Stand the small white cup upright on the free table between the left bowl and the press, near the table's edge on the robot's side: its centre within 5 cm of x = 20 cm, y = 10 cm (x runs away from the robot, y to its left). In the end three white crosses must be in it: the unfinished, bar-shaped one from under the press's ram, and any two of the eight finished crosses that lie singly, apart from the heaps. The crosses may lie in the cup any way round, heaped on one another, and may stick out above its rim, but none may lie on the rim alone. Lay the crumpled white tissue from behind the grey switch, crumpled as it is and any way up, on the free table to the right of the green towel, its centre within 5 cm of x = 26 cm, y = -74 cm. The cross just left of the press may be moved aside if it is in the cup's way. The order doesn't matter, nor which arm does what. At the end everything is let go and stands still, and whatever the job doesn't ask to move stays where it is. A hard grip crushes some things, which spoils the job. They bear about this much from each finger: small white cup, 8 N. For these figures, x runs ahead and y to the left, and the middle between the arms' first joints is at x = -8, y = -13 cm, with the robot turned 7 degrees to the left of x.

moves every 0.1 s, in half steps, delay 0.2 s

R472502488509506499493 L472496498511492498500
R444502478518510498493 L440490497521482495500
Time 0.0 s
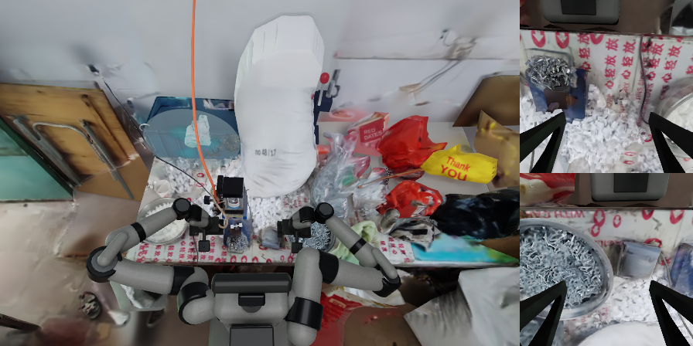C556 R545789360496600498400496499089e609731303 L458787362502600502400502495089e399708302

R401502451526512499482e492330534 L413484497529472490490
R395490460540520492487e472336548 L400480499534466486490
R360482470555526492481e447406571 L391484500536460485488e553648357
R319490452560526495488e424494594 L390492498531456486494
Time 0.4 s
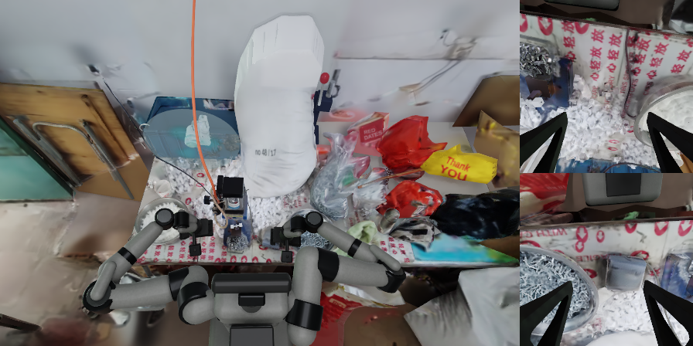C556 R536793354497600501400497506072e608724306 L446785361504599517401506485082e397728284

R297496465562524499484e391566623 L401498515521456488490
R284498476560520500491e353612642 L411498529514454485493
R289506504549514505490e326622636 L422496549507450488490
R303512531539512507495e318608610 L435500557501450487494e496510527
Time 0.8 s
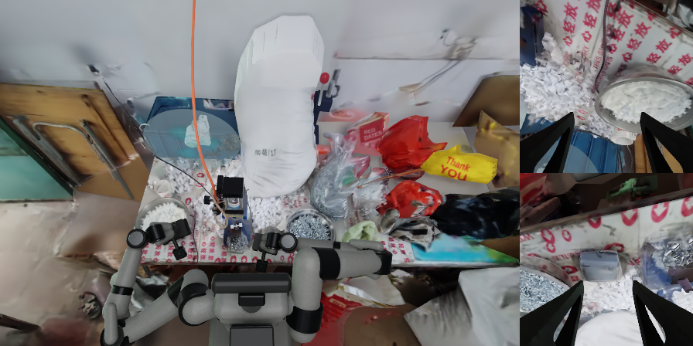C556 R514796350505597525402499522049e598723317 L425783362504593536410519460068e405748265

R320518548530510508487e323588578 L443500566497452488486e484494545
R334520548523508509490 L445496572493452490489
R354524549516508506495 L448496572492452491494
R365528554513510505500 L450494573492454491500
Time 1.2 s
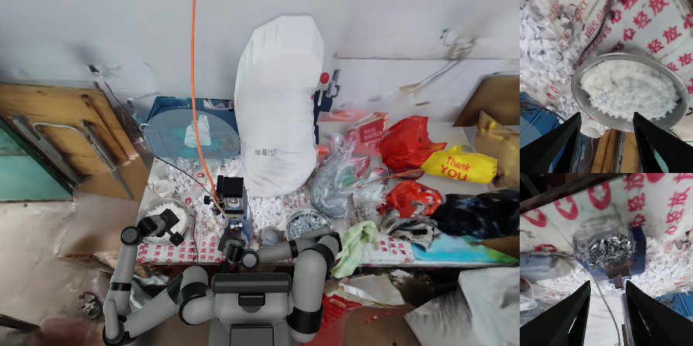C556 R481800357507587548405492529034e568742335 L414785373501593536432527432052e405749269

R373526563511508505500 L449496574492454491490
R377524560506502505500e378510499 L450494576492454491490
R404518551e405494500 L452486579493456490494
R428510540 L448478577496458491500e487400587
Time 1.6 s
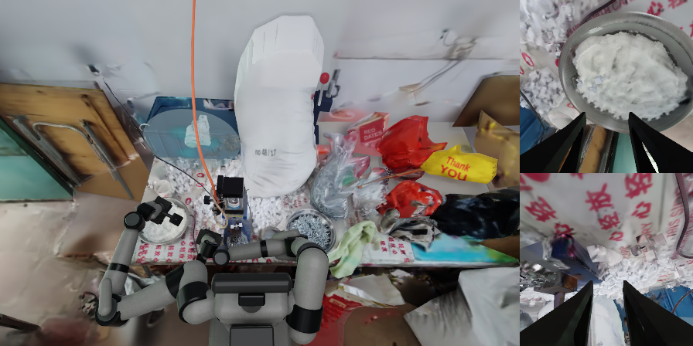C556 R458809370510583555407488534032e543751337 L405789386498596527460524411042e399739282

R458500517 L462466558501472497500e498444557
R482496502 L464462571503470498493
R491492497 L465486580497460492493
R492494498e493486507 L476518582495462486495
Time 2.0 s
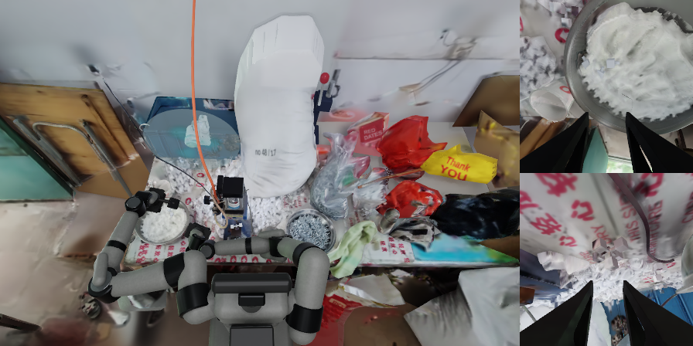C556 R447811377509582557407487533032e530750337 L397789397497598521484520403038e398727297

R494496499e494482509 L496520585499476488500
R496492505 L502514577501488494500
R495494503 L510518564
L512508538
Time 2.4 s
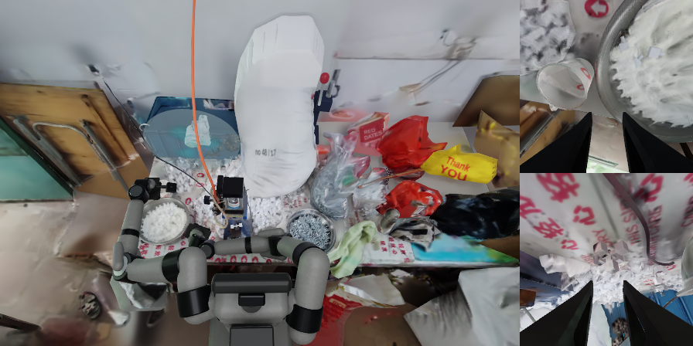C556 R447812376508583555407487534032e530749337 L391794411497599517507517402032e406736311

L507498517
L502492506
L495492503
L494494502
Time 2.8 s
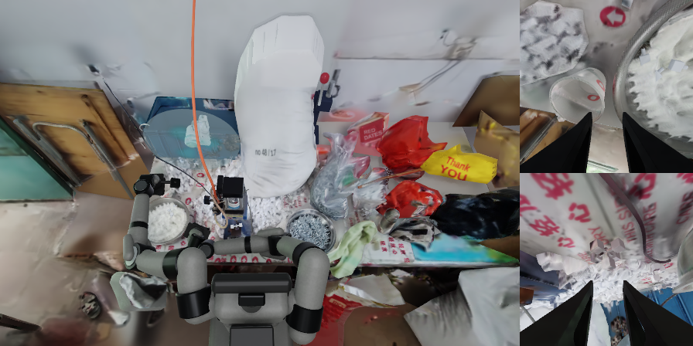C556 R446811376508583556407486533032e529748337 L394797418499599516507516402032e411737319

L494494502
L496496501
hold
hold
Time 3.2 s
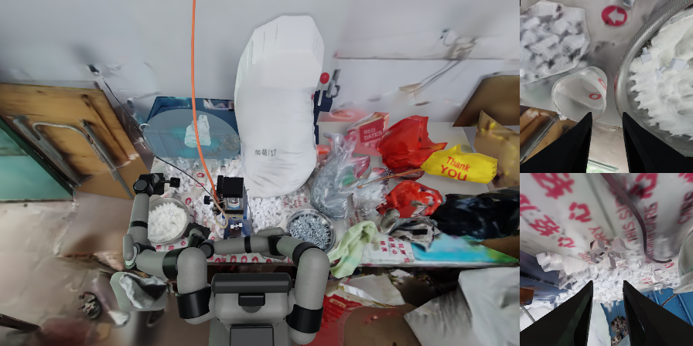C556 R446811377508583556407486534032e529748337 L393796418499599517507517402032e411737320

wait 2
L501508504500486500500
L502518506500472500500
L501524509500466500500
L515526511501470497500
R498522511500498500500e492492503 L511536509499478498500
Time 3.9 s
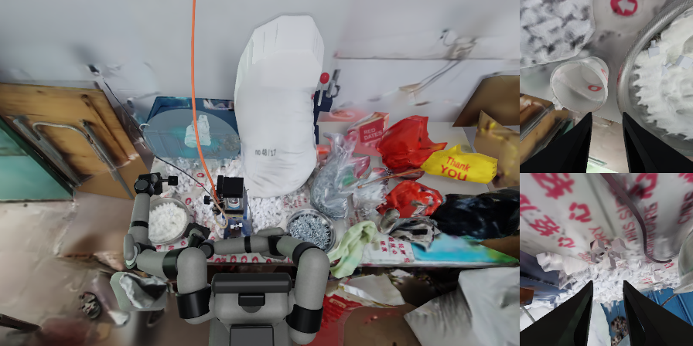C556 R446811376508583556407486533032e529748337 L390797418495598517520517404032e412738320

R497546521500494500500e486498497 L503546508499486498500
R504550531 L503548508499494498488
R503542529 L504544509500498500488
R500524514497500502477 L506522508500502500481
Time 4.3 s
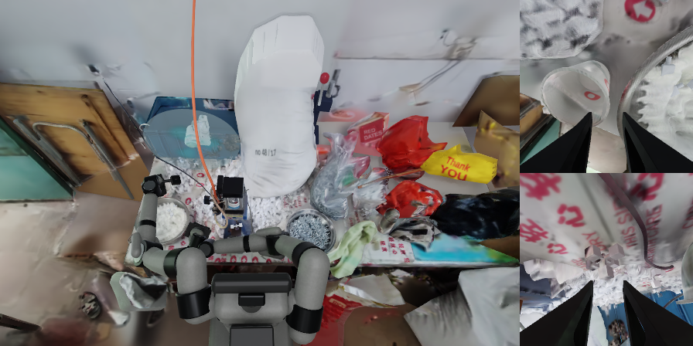C556 R446816380507582557406486531032e528747337 L391804420494599516533517407029e416741323

R496506501497500502477 L509506506500502500487
R494500495498500501488 L503498505500500500494
R495500493498500501492 L502498503
R497500495498500501492
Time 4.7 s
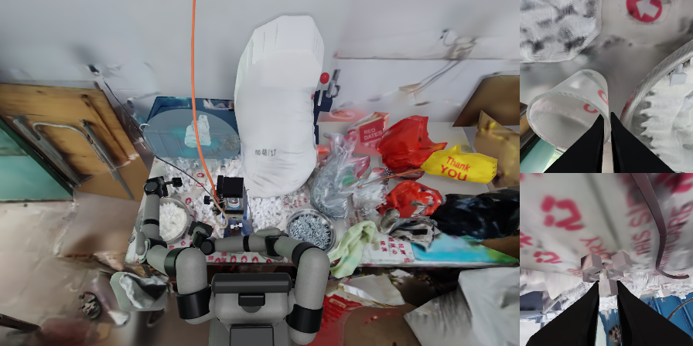C556 R447821383507582557406486531018e527748337 L391809420494599516533517407007e419741326

R499502496497500499492
hold
hold
R498478487 L503472501
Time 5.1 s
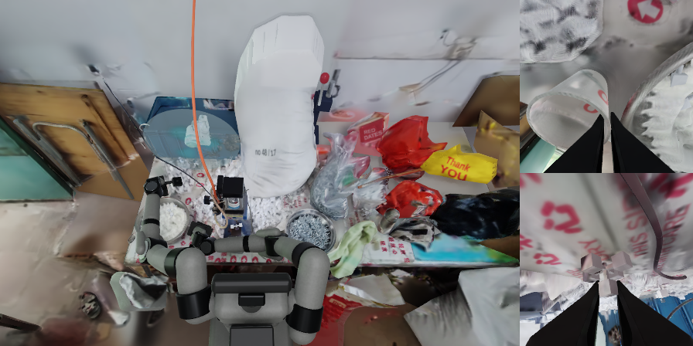C556 R446821383507582557406486531018e527748337 L392808421494599516533517407007e419741326

R497456478 L500442500
R497432463 L502408492
R503426454 L493396476
R507440457 L495416472
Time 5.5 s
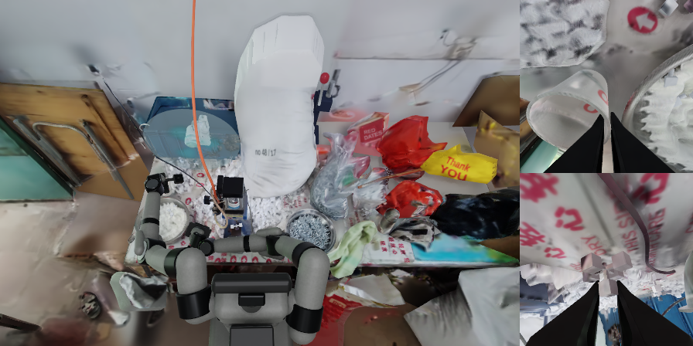C556 R445815379506583555406486531018e528747337 L394801422495598517532517407007e417740325

R510456472 L496440473e464460472
R509480489e502472513 L495480479e479472483
R506494498e498478508 L492494488
R505498507 L495500496
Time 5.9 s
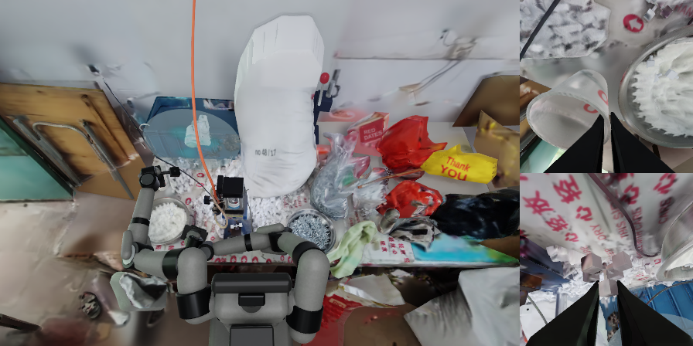C556 R444803370505583555406486531018e530744340 L394785418494598517532518407007e410734319

R505500507
R505500507
R502500506
R501500504
R502502503
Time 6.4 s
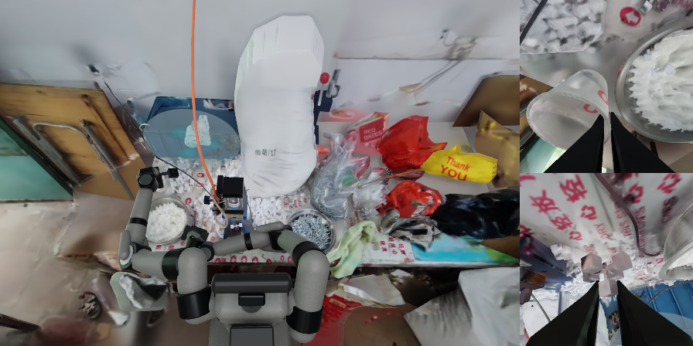C556 R445803370506583555406486531018e530742341 L393785417494599516532517407007e409733318

hold
hold
R523496487496498498490 L516500474500512500500
R544492475491498497490 L530498445499524498500
R577486460485498493490 L537500409497538502500
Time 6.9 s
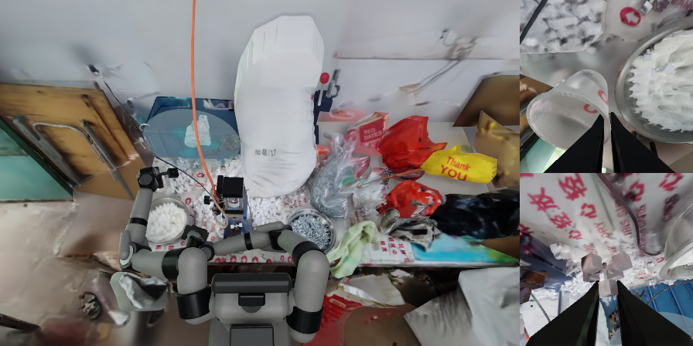C556 R446803370506583556406486531018e531741341 L394784417495599516531517406007e408732316

R599488454480500489490e572448523 L536504390495546503500
R611484450480500489490e580434521 L549508381493550505500e448386410
R612478458483500490490 L544510387495546506500e470332443
R569484477491500494490 L526506421495530506500
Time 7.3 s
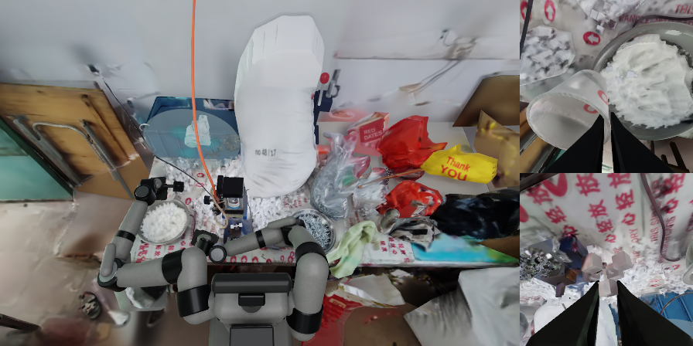C556 R460800361508589546405493530018e542736344 L404783401502599517506517402007e399725302

R575490475492500496490 L534502416494534509500
R594486464491500497490e570432496 L562502399496546505500
R614484461491500497490e580416489 L577500382495552506500
R607482483 L570486401501548509500
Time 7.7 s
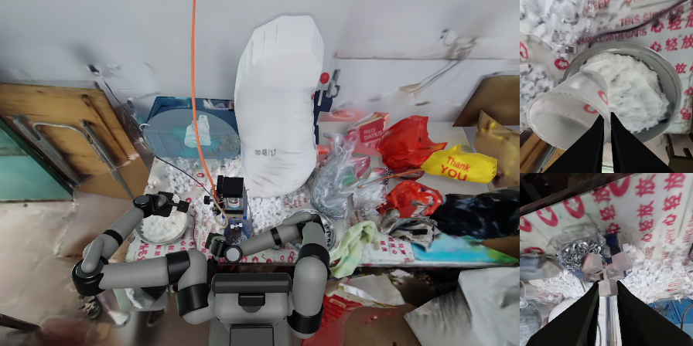C556 R476797354510591539404498529018e556727345 L414785382504599513480514403007e398697295

R577482486498502501490 L576492402500546507500
R559490484 L579498402499546506500
R530492494e514460493 L564514424499536506500
R511498495e492464503 L572522453504532502500e477556453
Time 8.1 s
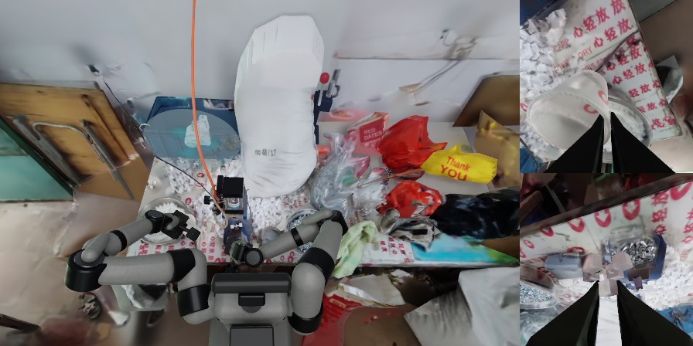C556 R494794349512593536405500530018e569715342 L430785360504599510450511414007e405678292

R497494502 L571542487509524499500
R496498501 L549568500506512501500
L535580495
Re488484503 L528578488
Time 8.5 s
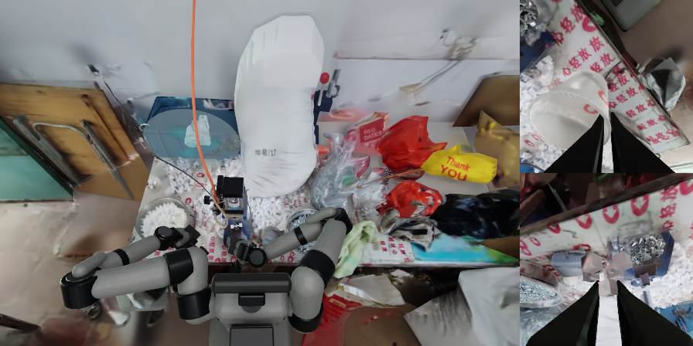C556 R497793349511593536405500530018e571709341 L441792351504599511436511424007e402686286

Re485480506 L512562492
R497496502 L507552493
L502530496500500500513
L502514496500500500513
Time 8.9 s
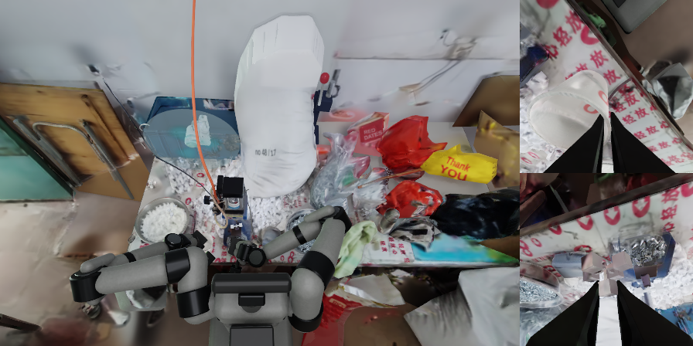C556 R497794348512593536405500530018e570708341 L445805350504599510435511425007e398699290

L500502500500500500509
L500502500
hold
hold
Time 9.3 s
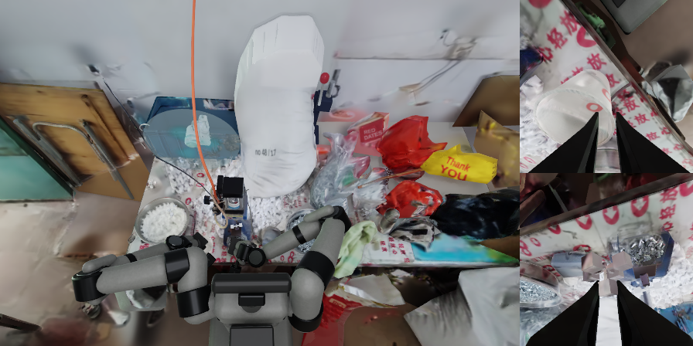C556 R497794349511593536405500530018e569707341 L445808350504599510435511424018e398701291

hold
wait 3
L499472496
L497444492
L488432496500504500500
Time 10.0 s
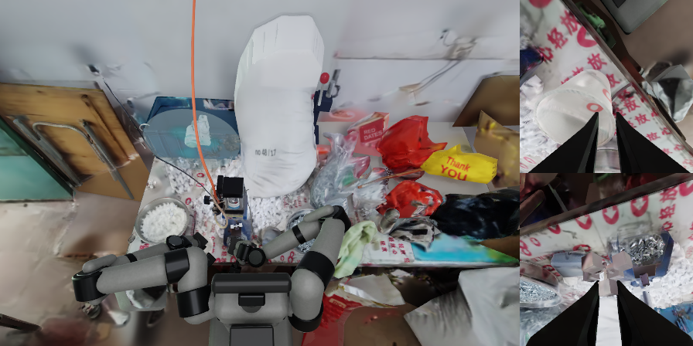C556 R497794349511593536405500530018e569707341 L445808350505599510435511424018e398700291

L476436504501506502500
R473494504e467494513 L454450514502514503500
R447490507e443496522 L433458529503520505500
R404482515503496501490 L401464539503526508513
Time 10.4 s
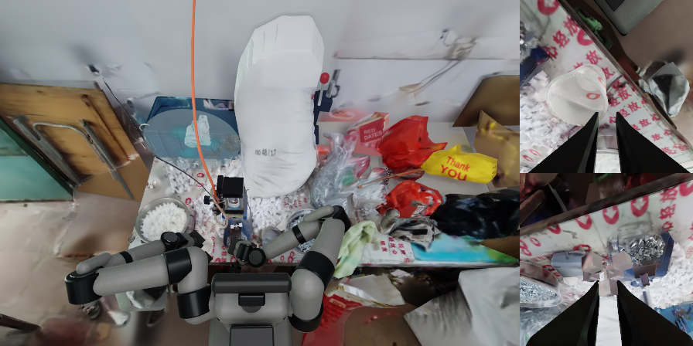C556 R497794348512593535405501531018e567707342 L443797348505600508432510427018e400691288

R382480518 L387462544503532508513
R372492518497494502490 L385460545506534508508e501496497
R369504514489490502490 L391462543506532508500
R380512519485490503490e417530506 L427468538505526504500
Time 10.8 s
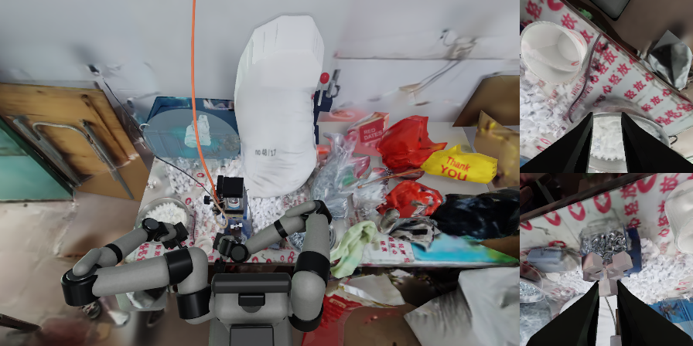C556 R479791353512592538405500530018e553708347 L423791355502600509418507442030e401686287

R387516519483490504490e421524501 L452474533504520502500
R408512515489490505490 L479490512500510500500
R428510508491494504490 L493496507
R462506497492496503490 L506498501
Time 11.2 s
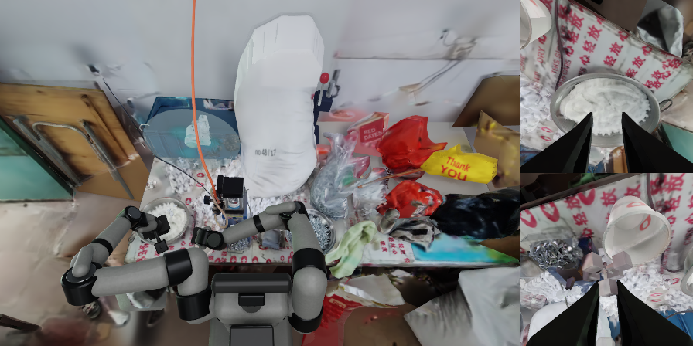C556 R457794359509595531403501524018e538714348 L407786361499599511410504456030e401686288

R483500497 L506498501
R494498492 L504498502
R495498493 L506498501
R495498493 L504498502
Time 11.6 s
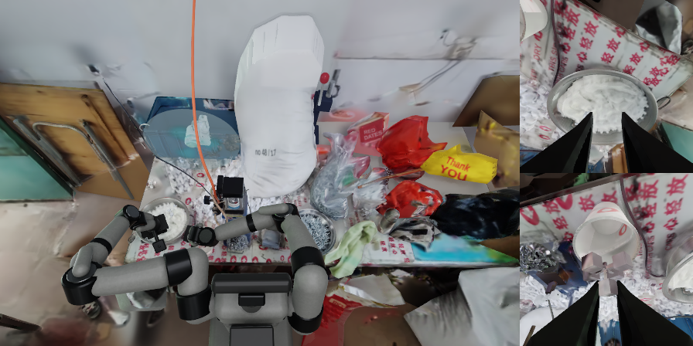C556 R450795360507596528403501522018e532716348 L407785361499599511410504456030e401687288

R497498495
hold
hold
hold
hold
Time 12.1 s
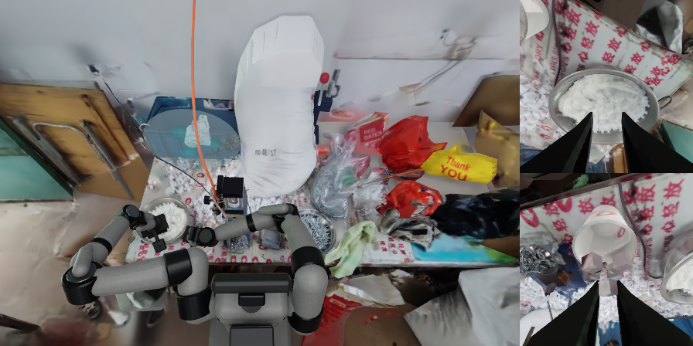C556 R450795359506596527402500522017e532717348 L407785362499599511410504457030e401687288

R502522499
R501546497
R504566499
R503568498
R498558497
R498554497
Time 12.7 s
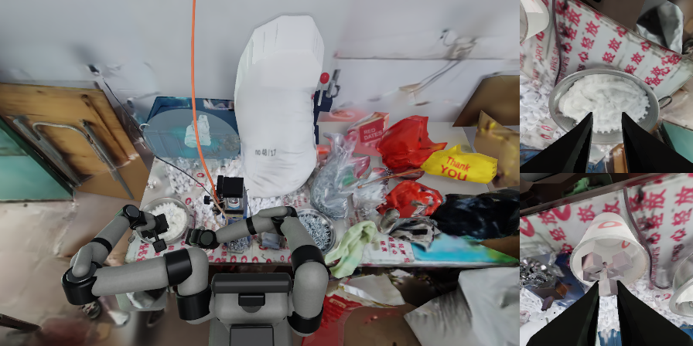C556 R451804359507596526403501523017e532721347 L407785362499599511410504457030e401687288

R499532498502498499514
R498512501502498499508
R497500502503500501506
R499502506
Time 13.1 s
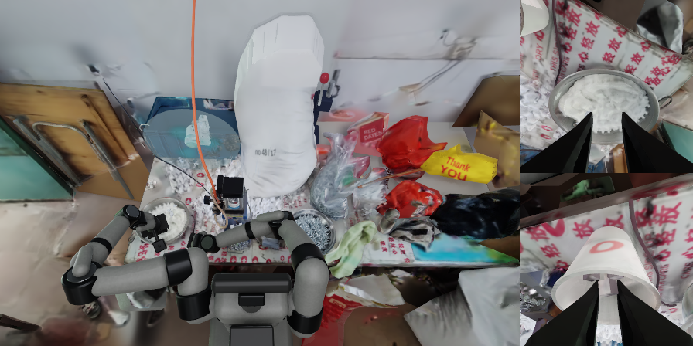C556 R451812358507596526403501523022e530726346 L407785362499599511410504457030e401687288

R501502504
R501502504
R502502503
hold
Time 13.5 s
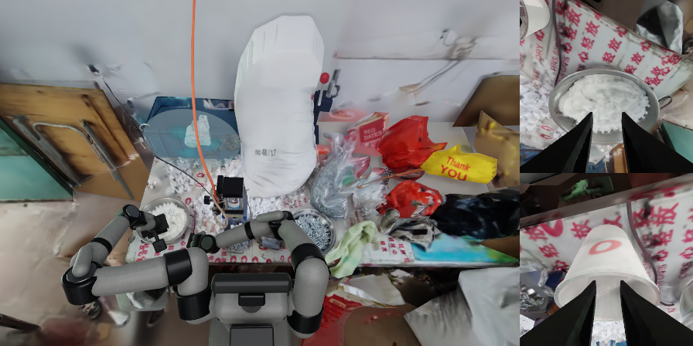C556 R450812358506596526402500522025e530726346 L407785362499599511410504457030e401687288

hold
hold
R498474494
R497450488
R505442482502494499500
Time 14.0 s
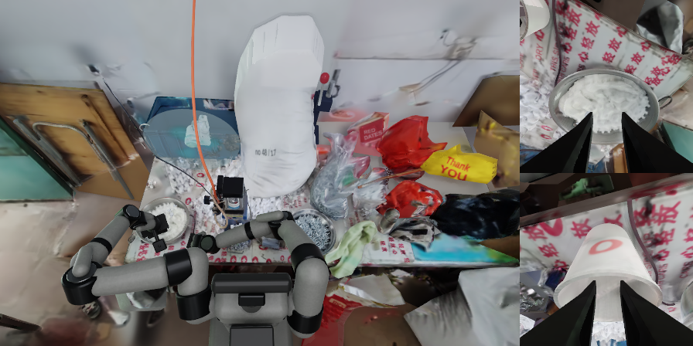C556 R450812358507596527403500523025e530726346 L407785362499599511410504457030e401687288

R512446489504494499500
R547464497514486500509
R568474504521478503509
R585482507526470502516
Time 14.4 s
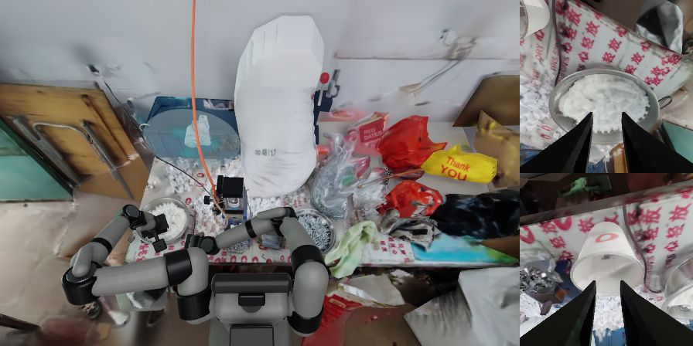C556 R451802354504595530401498517027e533720347 L407785362499599511410504457030e401687288

R591480513528470502512
R585478517529466504515
R580478521527464504510
R574480530527464504517
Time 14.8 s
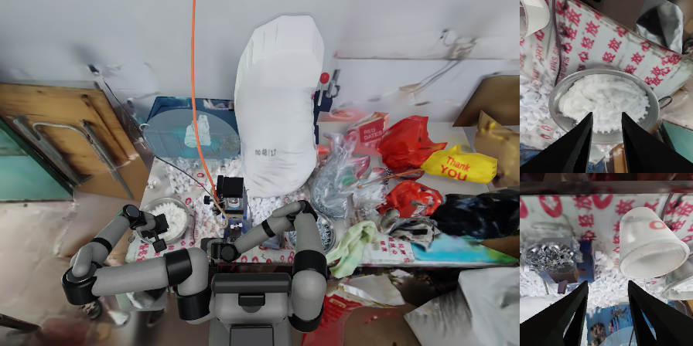C556 R466798354493588546400494495044e545709347 L407785362499599511410504457030e401687288

R568482531525462505513
R564484534522462504508
R562482537522462504500e569464467
R559482537522462504510e571476466
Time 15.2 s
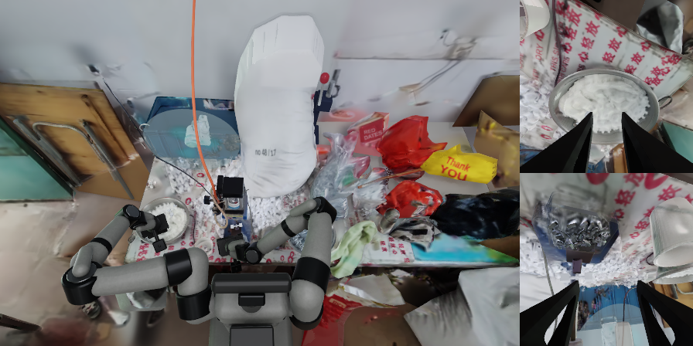C556 R479796359475578557406493467062e557698343 L407785362499599511410504457030e401687288

R563488535522464504510
R548502538518472502506
R529508546516478501500e535514488
R501516540508488502500e527538501
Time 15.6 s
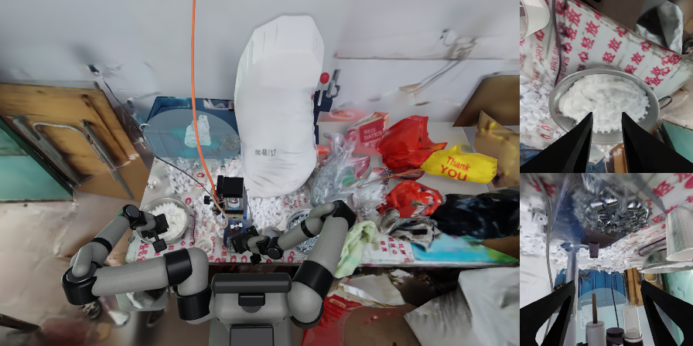C556 R490794365456568558419497442071e568693338 L407785362499599511410504457030e401687288

R490532531501496502500
R492524517
R489506502
R492496498
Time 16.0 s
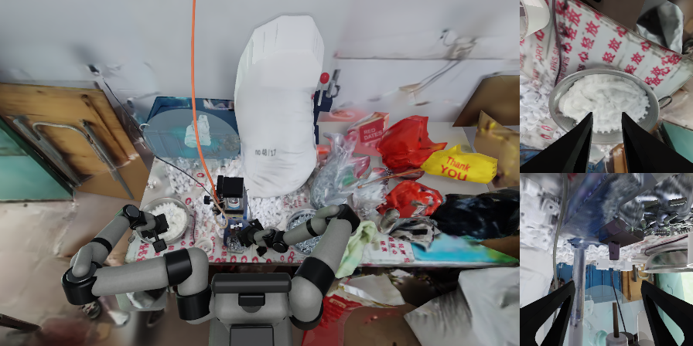C556 R492798374451565559423500436071e572697337 L407785362499599511410504457030e401687288

R493496500
R496498498
R498500497
hold
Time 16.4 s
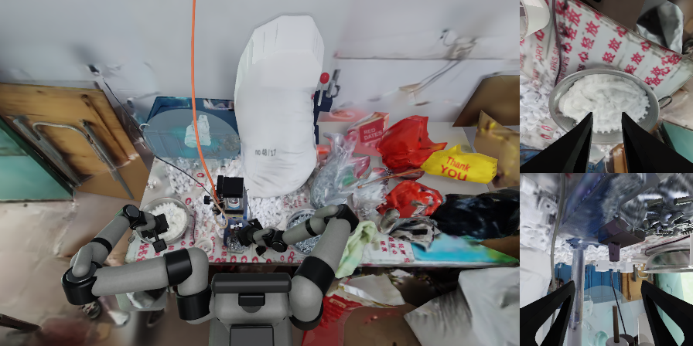C556 R491798374451564559423500436071e572698338 L407785362499599511410504457030e401687288

hold
hold
R491502501496518498494
R483504504491534494494
R474506501488544493500
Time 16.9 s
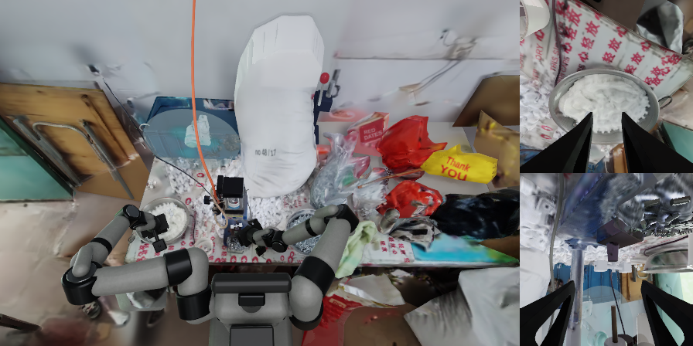C556 R491798374452565559422500437070e571699338 L407785362499599511410504457030e401687288

R477510501488548493500e485550517
R481514504489542495500e487554516
R485520506489534495500
R492532517492518496500
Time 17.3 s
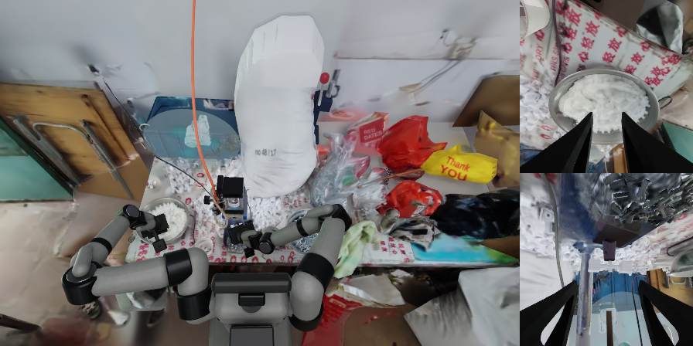C556 R486798376473570566407500462065e568705341 L407785362499599511410504457030e401687288

R493536536499508498500
R503526525502502499480
R506512508499502498480
R502502499499500498490
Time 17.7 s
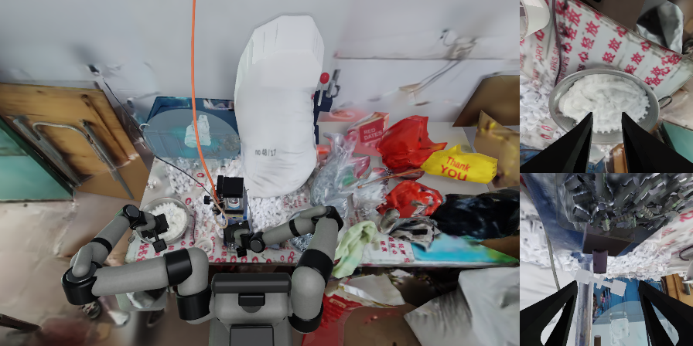C556 R483803379481573566404500473061e565712343 L407785362499599511410504457030e401687288

hold
hold
hold
hold
